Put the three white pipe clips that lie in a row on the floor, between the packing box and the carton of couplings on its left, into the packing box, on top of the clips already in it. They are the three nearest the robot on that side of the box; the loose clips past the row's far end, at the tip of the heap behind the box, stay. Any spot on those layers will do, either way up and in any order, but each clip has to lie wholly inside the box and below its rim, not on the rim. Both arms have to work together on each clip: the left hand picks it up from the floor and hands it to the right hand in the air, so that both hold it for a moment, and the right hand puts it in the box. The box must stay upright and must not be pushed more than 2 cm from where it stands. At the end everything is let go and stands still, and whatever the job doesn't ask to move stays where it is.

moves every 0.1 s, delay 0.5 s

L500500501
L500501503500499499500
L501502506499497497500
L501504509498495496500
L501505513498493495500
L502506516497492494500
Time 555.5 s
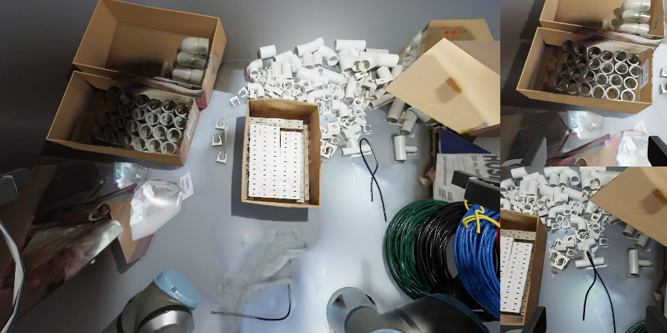C580 R587586262498589545600500505088 L405584260498588547600502501088

L503508520497490492500
L505510522496489491500
L506512525495488491500
L508514527494487491500
L511517530494486491500
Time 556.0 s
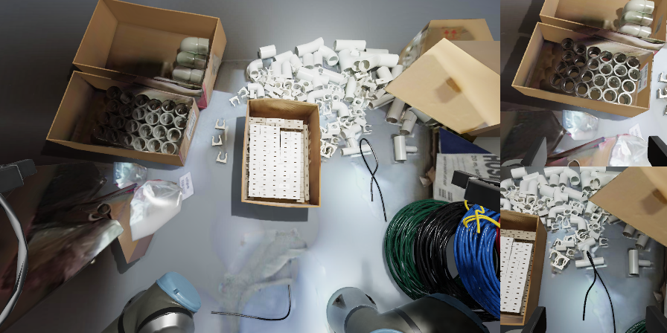C580 R587586262498589545600500505088 L405585264500589545600496508088

L513520532494485491500
L516522534493484492500
L519524535492483492500
L523527535491482493500
L526530536491482493500
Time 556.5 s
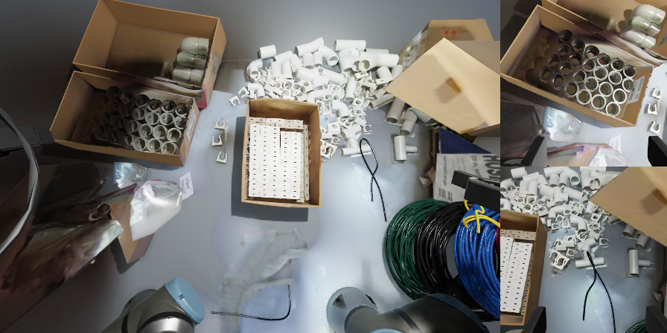C580 R587586262498589545600500505088 L408591275505592539595484527088

L529533535491482494500
L531535534491482495500
L534536532491481496500
L537538531491481497500
L540540529492481498500
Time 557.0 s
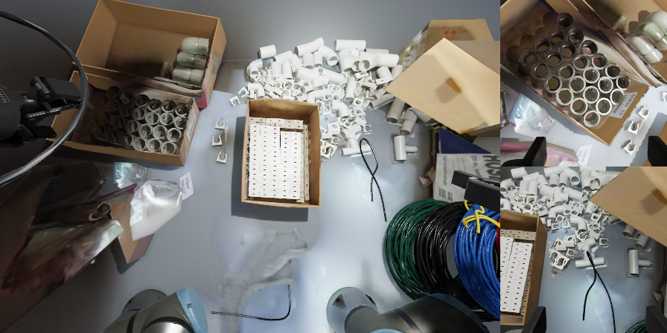C580 R587586262498589545600500505088 L416602290508595529582477553088

L541541526492482499500
L541541523493483499500
L542541520493484500500
L541541517493484501500
L541539514494485501500
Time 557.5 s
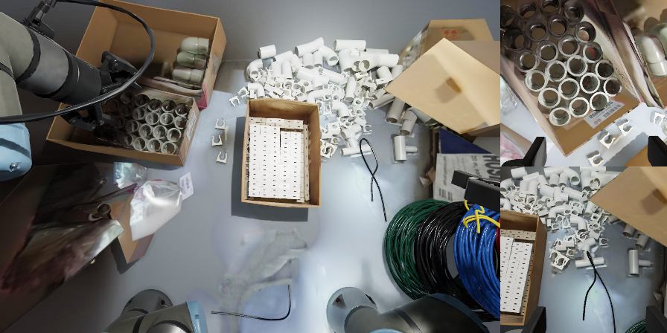C580 R587586262498589545600500505088 L431619305508598518561481577088

L538537512495486501500
L536535509496487502500
L533533507496488502500
L530529505496490502500
L525524504497492502500
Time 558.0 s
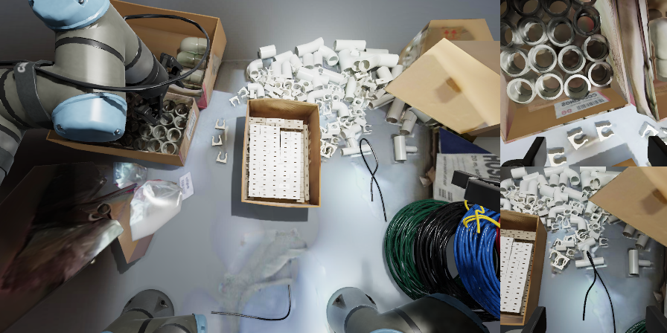C580 R587586262498589545600500505088 L448636314506599509540490591088

L520519503498493502500
L515515501499495501500
L509509501499497501500
L504504501
hold
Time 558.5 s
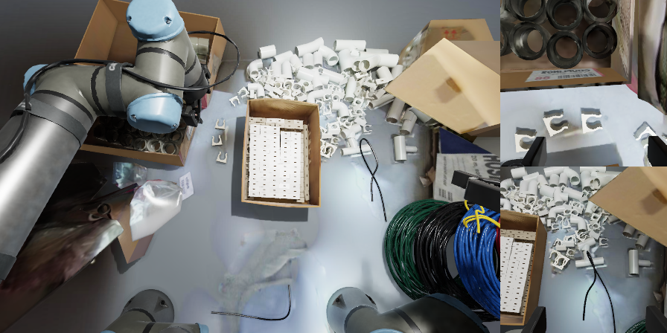C580 R587586262498589545600500505088 L465652318502600502520498598088

hold
hold
hold
hold
L500506499500500500460
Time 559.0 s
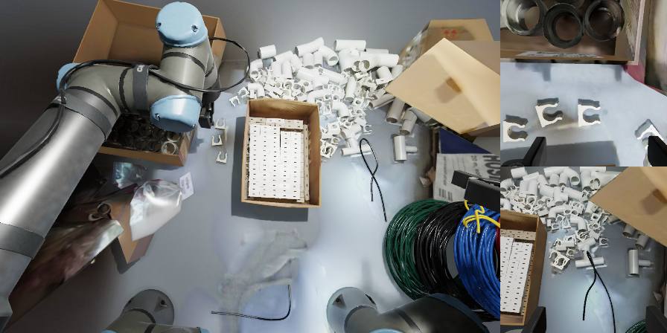C580 R587586262498589545600500505088 L470657318500600500514500599088

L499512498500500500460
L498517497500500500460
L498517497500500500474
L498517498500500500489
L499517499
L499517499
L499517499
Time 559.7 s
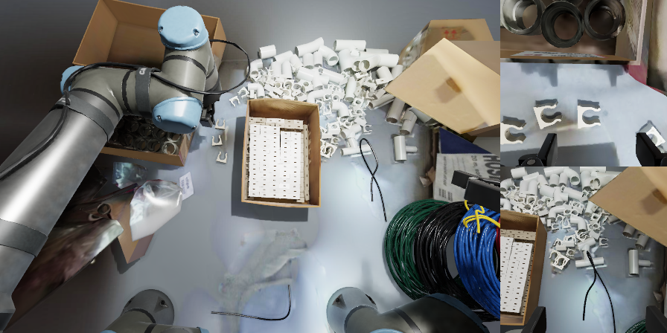C580 R587586262498589545600500505088 L470660318500600500514500599064

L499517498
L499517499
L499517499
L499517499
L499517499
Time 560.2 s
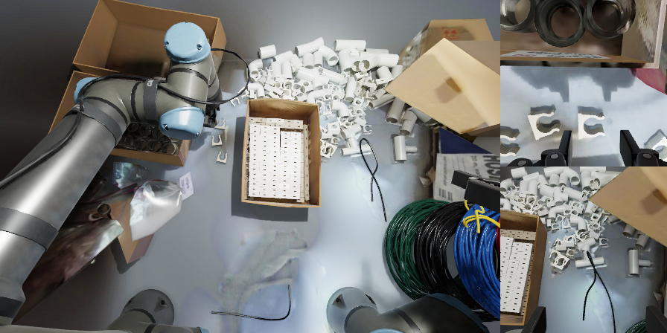C580 R587586262498589545600500505088 L470667317500600500514500599046

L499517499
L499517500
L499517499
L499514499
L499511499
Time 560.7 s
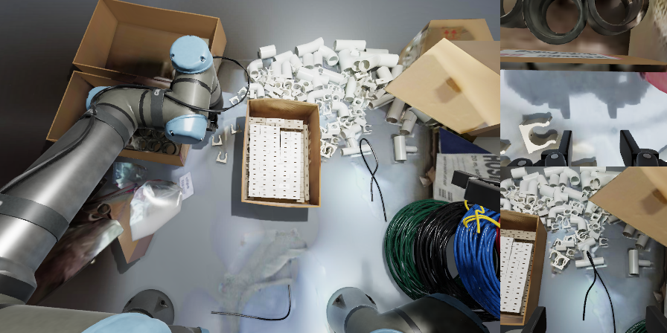C580 R587586262498589545600500505088 L470674317500600500514500599046

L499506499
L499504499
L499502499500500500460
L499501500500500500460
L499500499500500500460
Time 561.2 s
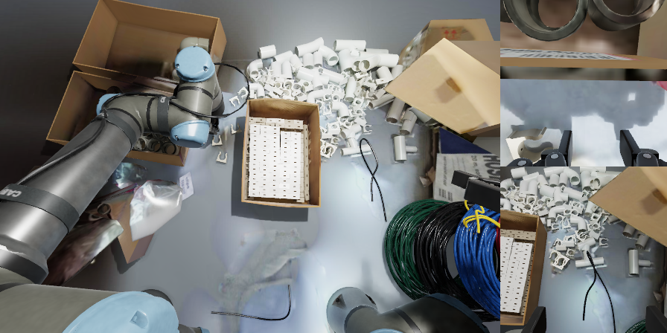C580 R587586262498589545600500505088 L470681317500600500514500599046

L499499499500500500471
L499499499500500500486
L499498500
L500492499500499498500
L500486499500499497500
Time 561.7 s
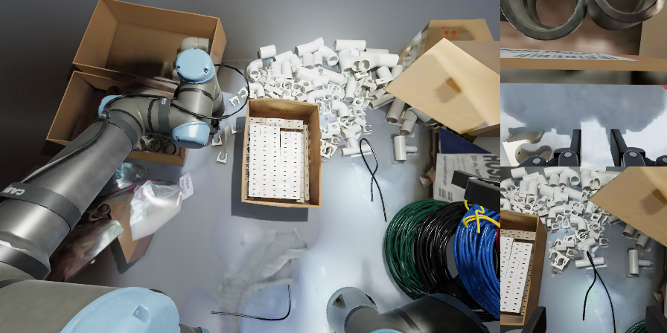C580 R587586262498589545600500505088 L470682317500600500514500599022

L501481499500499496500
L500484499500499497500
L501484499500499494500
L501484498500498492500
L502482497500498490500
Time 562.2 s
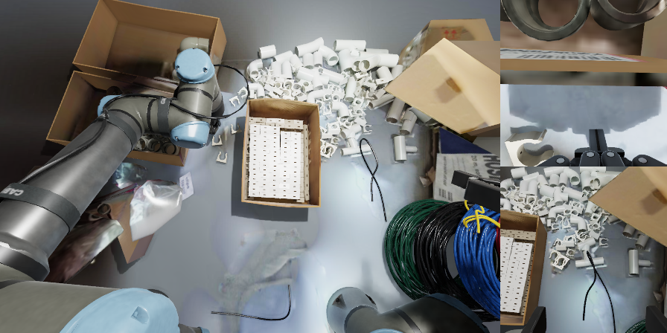C580 R587586262498589545600500505088 L470681317501600500513500599000

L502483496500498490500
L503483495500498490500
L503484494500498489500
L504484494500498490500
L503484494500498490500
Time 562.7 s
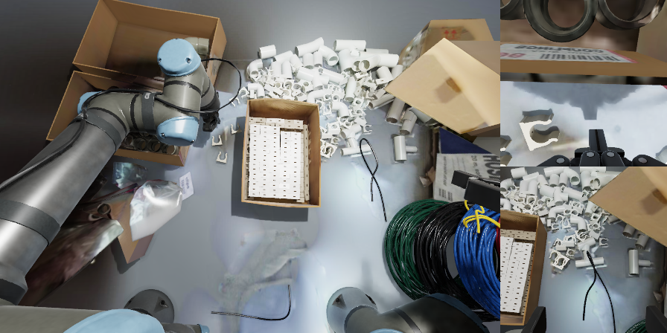C580 R587586262498589545600500505088 L470674316510600500511499599000

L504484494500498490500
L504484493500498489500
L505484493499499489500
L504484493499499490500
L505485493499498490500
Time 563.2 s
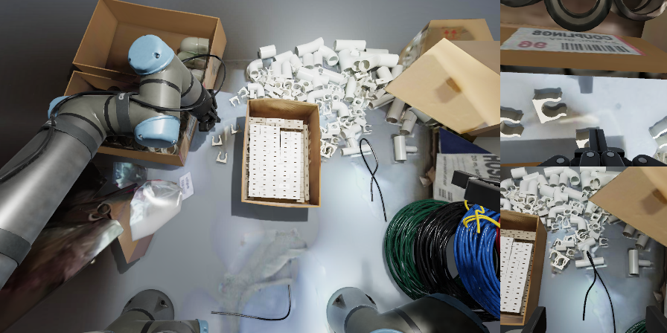C580 R587586262498589545600500505088 L472667314526597500508498600000

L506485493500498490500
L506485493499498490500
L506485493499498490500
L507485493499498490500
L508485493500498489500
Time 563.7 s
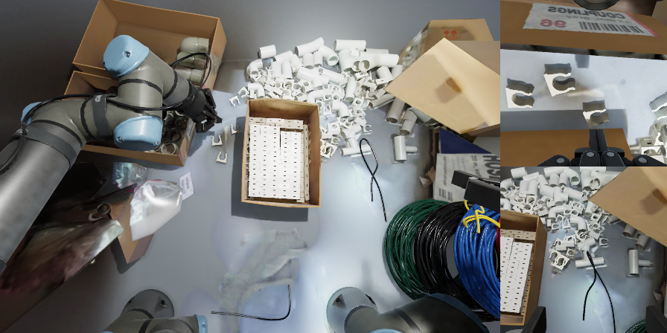C580 R587586262498589545600500505088 L474660311541591500505498600000

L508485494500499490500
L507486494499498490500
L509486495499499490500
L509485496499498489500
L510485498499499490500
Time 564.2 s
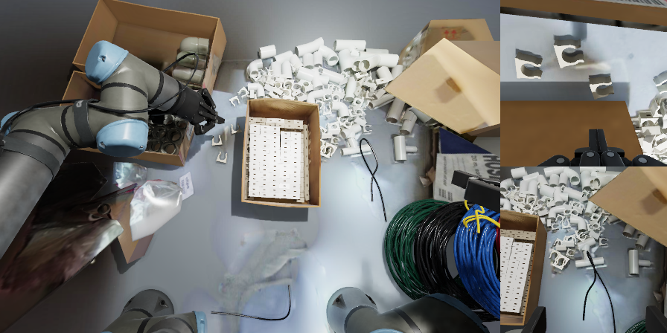C580 R587586262498589545600500505088 L477654309554584500502498600000

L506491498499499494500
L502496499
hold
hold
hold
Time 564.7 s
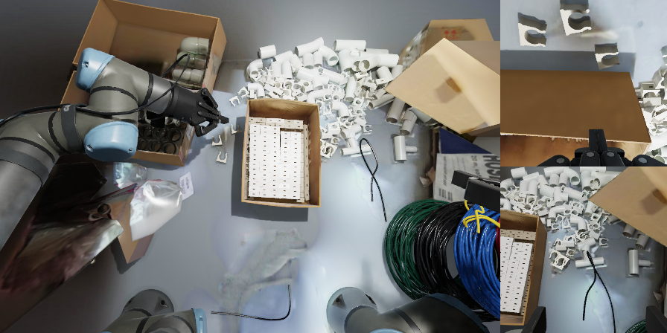C580 R587586262498589545600500505088 L481647306568573501499500600000

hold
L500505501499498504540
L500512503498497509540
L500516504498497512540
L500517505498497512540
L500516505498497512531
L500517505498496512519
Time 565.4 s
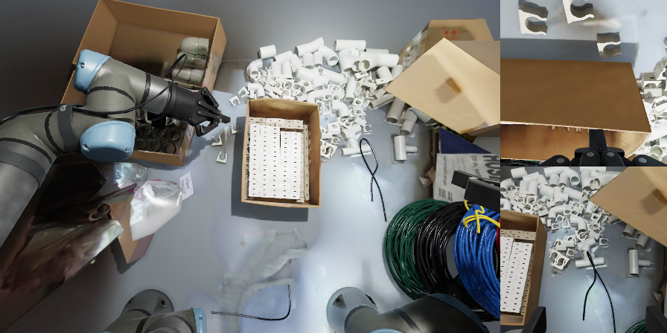C580 R587586262498589545600500505088 L482646306570571501498500600001

L499517505498497512506
L499517505499496512500
L500516505499497512500
L500516504499496511500
L500515504498497510500
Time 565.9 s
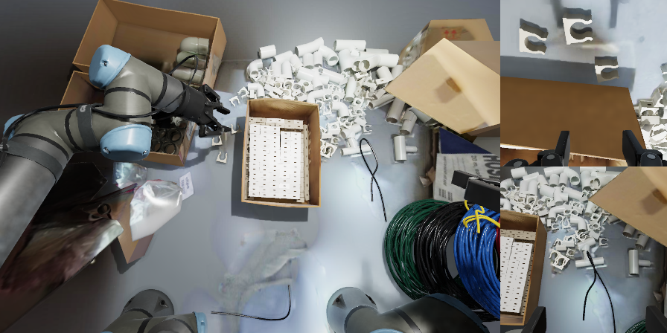C580 R587586262498589545600500505088 L482653308556583502493503600053

L500514504499497510500
L500511504499498509500
L500511503500497508500
L500509503500497507500
L501509502500498506500
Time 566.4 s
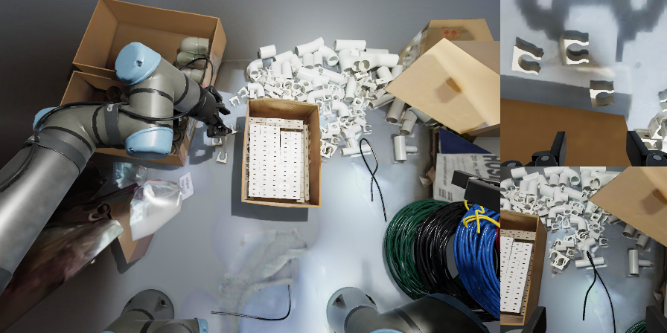C580 R587586262498589545600500505088 L482660310540591502487503599057

L501509501499498506500
L501508502500498505500
L500507502500498505500
L500505502500499503500
L500506501499499503500
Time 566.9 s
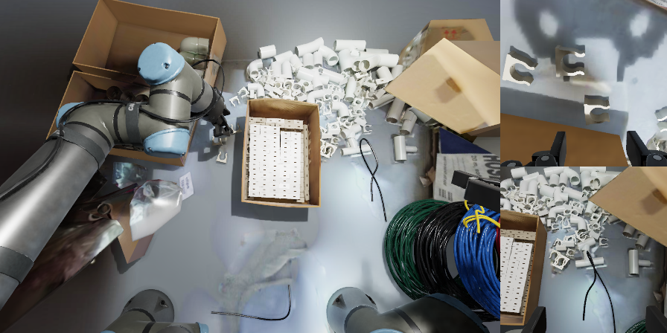C580 R587586262498589545600500505088 L481665311528596503482502598057

L501505501
L501505501500500502500
L501504501500500502500
L500505501
L500504501500499502500
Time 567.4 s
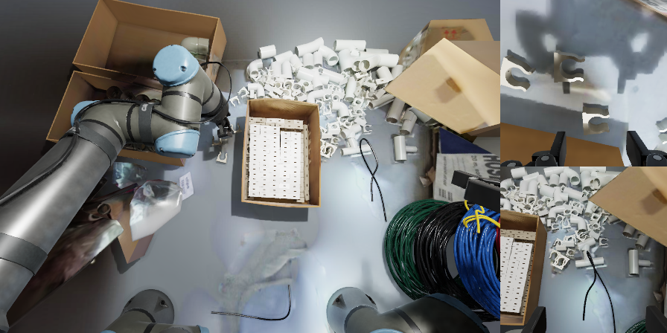C580 R587586262498589545600500505088 L481667311521598503479501598057

L500504501
L501504501500499502500
L501504500
L501504500500499502500
L500503501
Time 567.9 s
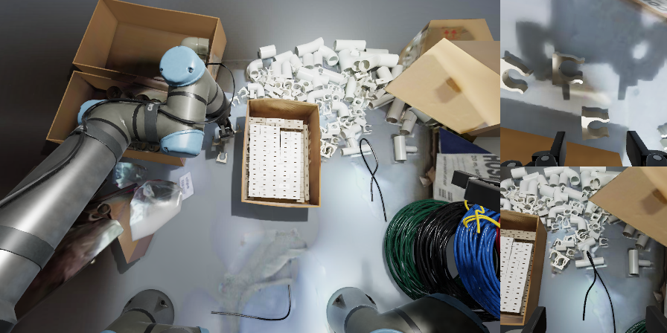C580 R587586262498589545600500505088 L482669312518598503479501598057

L500504501500500502500
L500504501
L501504501500500502500
L501504501
L501503501
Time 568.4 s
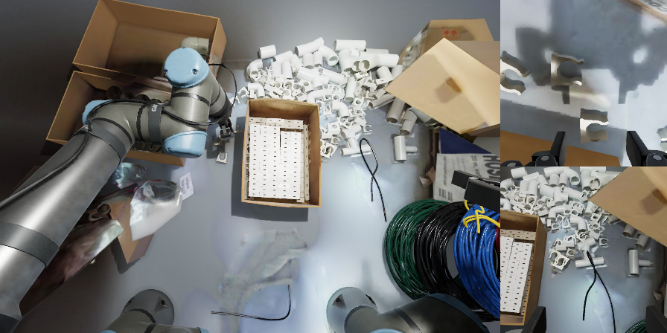C580 R587586262498589545600500505088 L482670312516599503477500597057

hold
hold
hold
hold
hold
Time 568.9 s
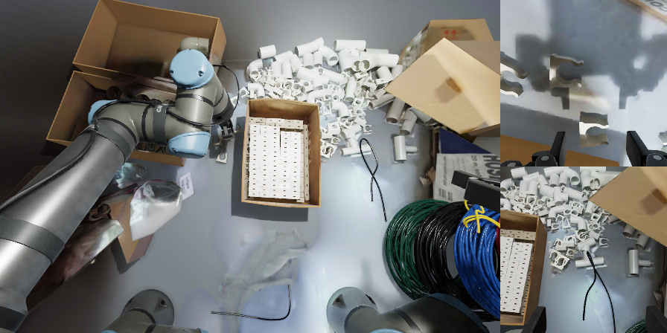C580 R587586262498589545600500505088 L482672312513599503477500597057

hold
L501505500
L502511500
L502515500
L502516499
L502516499
L502516499
L501514499
L501511499
L501507498
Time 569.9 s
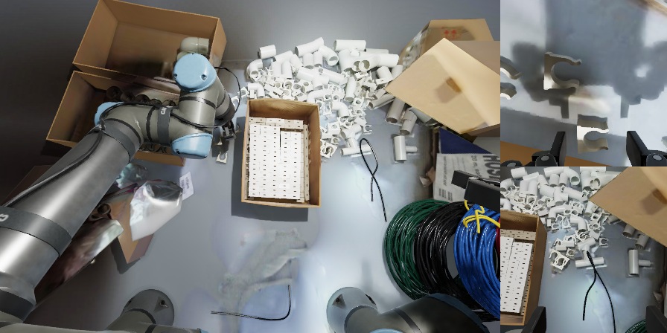C580 R587586262498589545600500505088 L482676313513599504477500597057

L500504498
L500502498499500501460
L500501499499500501460
L500500499499500501460
L500498500500500500460
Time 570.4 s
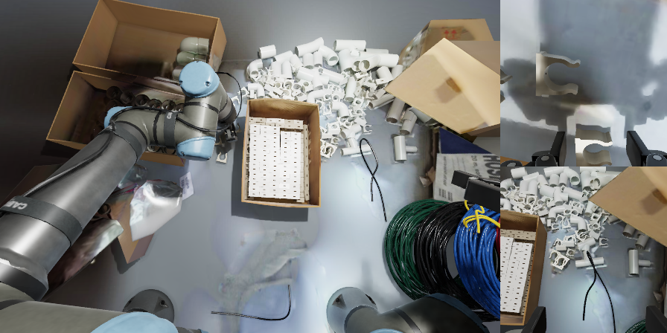C580 R587586262498589545600500505088 L483681313513599503477500597057

L500498500500500500470
L500498500500500500470
L499492499500500498470
L498486499500501497490
L497481499501501496490
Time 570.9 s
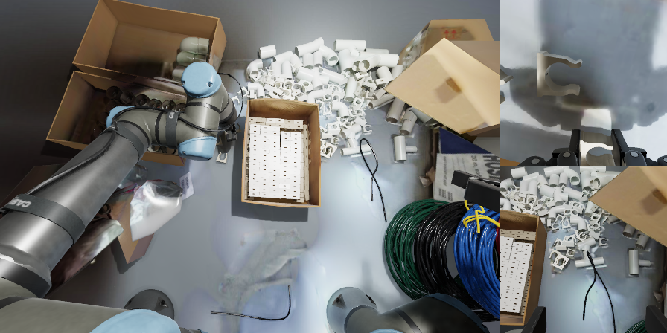C580 R587586262498589545600500505088 L483682313512599503477500597031

L497485498500501497490
L498485498501501494490
L498485497500502492490
L497483498501503490490
L497484497500503491490
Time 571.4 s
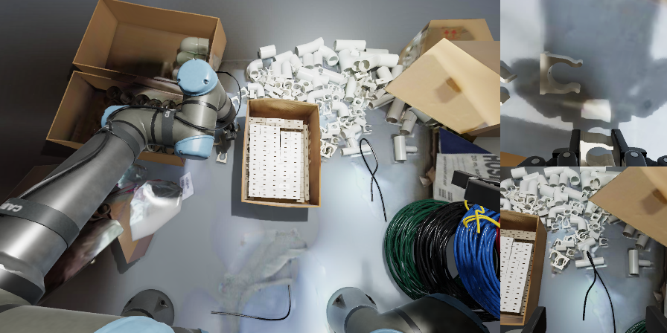C580 R587586262498589545600500505088 L483679312515599502478501598031

L497484496500503490490
L497483496500503490490
L497483496501503490490
L497484496501503491490
L497484495501503490490
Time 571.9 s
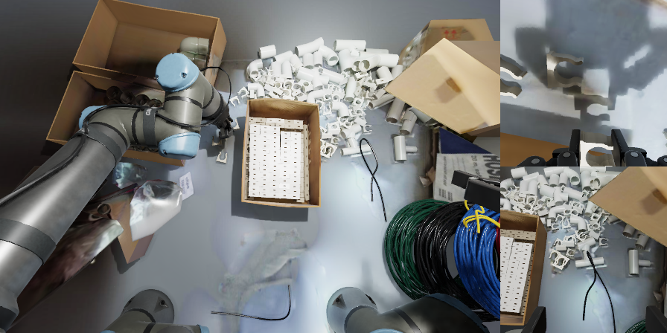C580 R587586262498589545600500505088 L482672312525597503481502598031

L497483495501503490490
L498483495501502490490
L498483495501502491490
L498484495501502490490
L499483494502503490490
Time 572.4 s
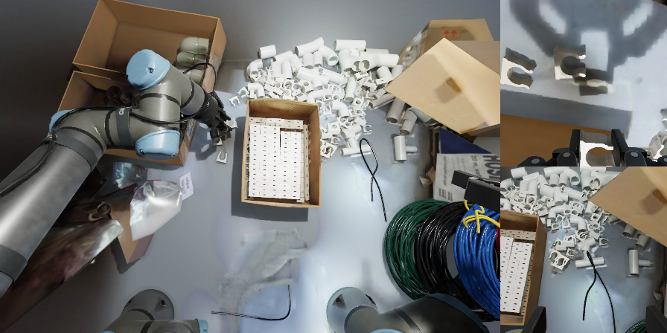C580 R587586262498589545600500505088 L481665310540592502486504599031

L500483494502503490490
L500483494501503491490
L501484495501502490490
L502484496501502490490
L503483496502502490490
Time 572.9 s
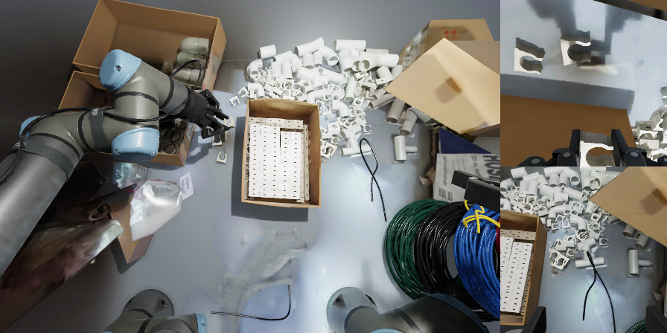C580 R587586262498589545600500505088 L480659309552585502490504599031

L505484497502502490490
L507483498502502490490
L509485498502502490490
L505490498501501494490
L502495500
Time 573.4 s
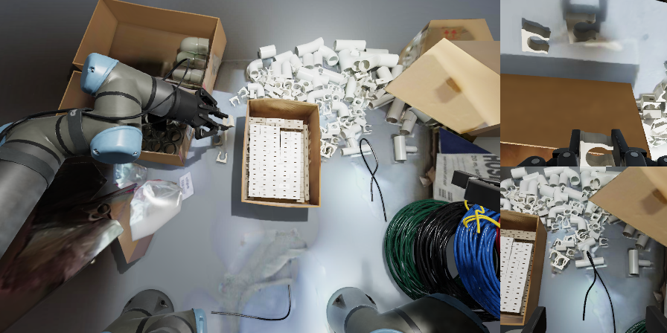C580 R587586262498589545600500505088 L480651306566575501495503600031

hold
hold
hold
R495501504500500501500
R480506516499499505500
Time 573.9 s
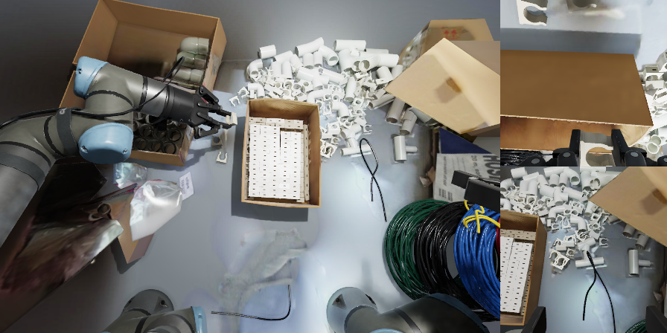C580 R587586262498589545600500505088 L483645306575566501498500600031

R457513534497498511500
R434521550494497516500
R416529560492496520500
R403537564491495523500
R394546563489495525500
R390553558487494526500
R392558549485494525500
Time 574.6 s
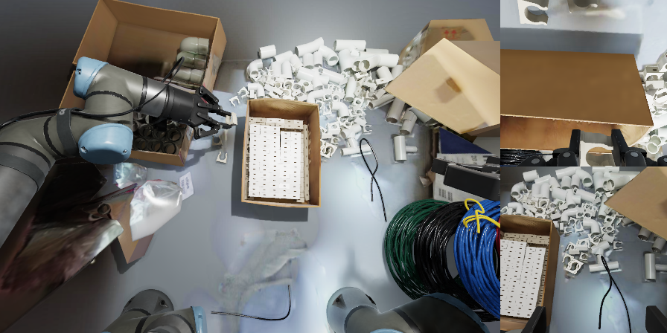C580 R577589269490590543599509506088 L483645305575566501498500600031

R399561538485494524500
R409561527485494522500
R423558516486494520500
R438550508488495516500
R456539502490496512500
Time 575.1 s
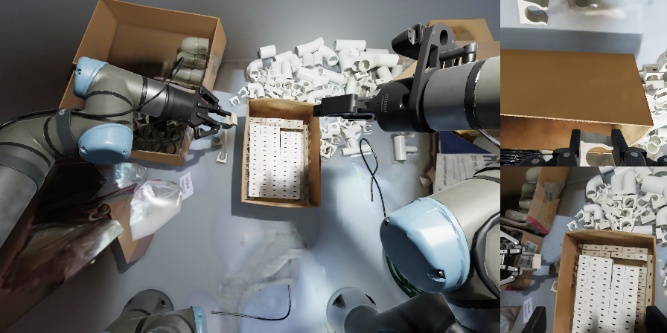C580 R532608296454585525589546509088 L483645305575566501498500600031

R473524500494497507500
R488511500497498504500
R496502500
hold
hold
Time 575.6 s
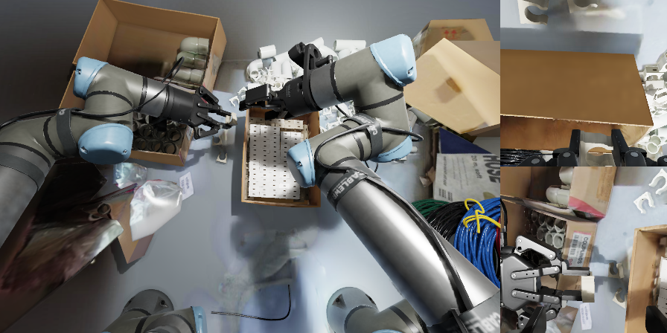C580 R495634305428569503569572503088 L483645305575566501498500600031

hold
L504497499
L509494498
L512492498
L512492499
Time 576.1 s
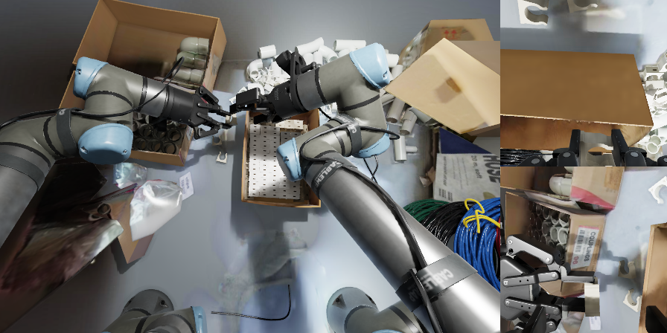C580 R491638305425566498566575501088 L483645305575566501498500600031

L509493500
L507494501
L503497501
L501498501
hold
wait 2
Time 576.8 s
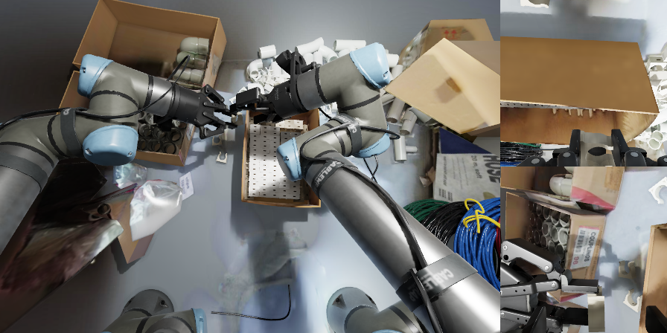C580 R491638305425566498566575501088 L488642305575566501498501600031

R500500500500500500460
R500500500500500500460
R500500500500500500460
R500500500500500500460
R500500500500500500460
R500500500500500500460
